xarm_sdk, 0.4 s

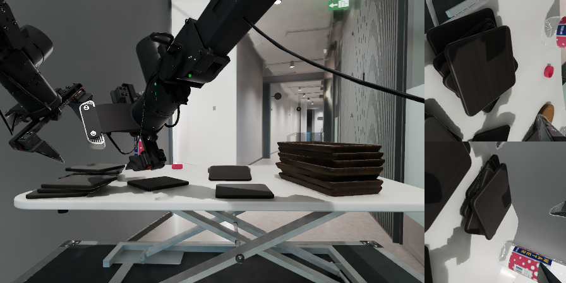R 486 166 81, 60 61 -51, 35 37 86, 88. L 507 274 88, 65 -23 -72, 64 -35 69, 88. Camera -34 -10 107, 100 1 -4, 1 -100 0
right.set_servo_cartesian([486.2, 165.7, 81.5, 120.6, 0.2, 135.7])
right.set_gripper_position(850)
left.set_servo_cartesian([507.4, 274.1, 87.9, 136.6, -4.5, 65.7])
left.set_gripper_position(850)

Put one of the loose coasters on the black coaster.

right.set_servo_cartesian([483.7, 169.5, 75.7, 119.9, 0.2, 134.7])
left.set_servo_cartesian([500.0, 272.5, 69.1, 139.4, -3.2, 65.2])
